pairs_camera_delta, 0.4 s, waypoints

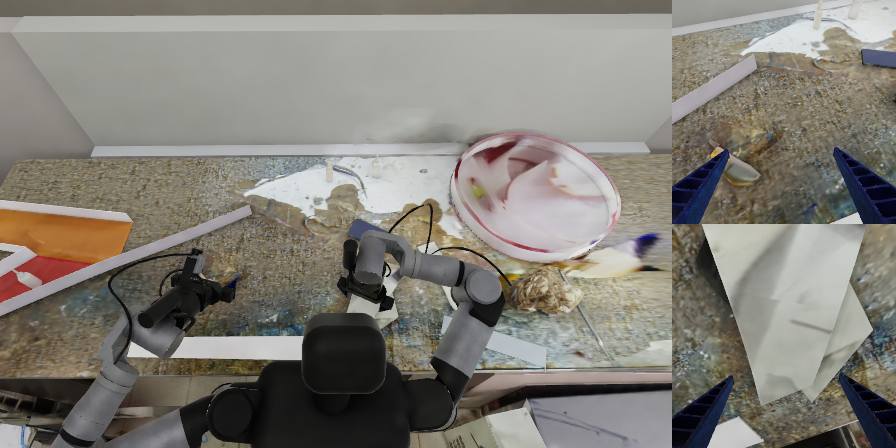R 85 240 1136, 2 52 86, 91 35 -23, 103. L -327 142 1026, 22 -33 92, 96 23 -15, 103. Camera 1160, 0 -55 -84

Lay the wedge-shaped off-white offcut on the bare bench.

R: position x=-7 y=+10 z=+0 rotation rx=-1.7 ry=-0.3 rz=+1.4
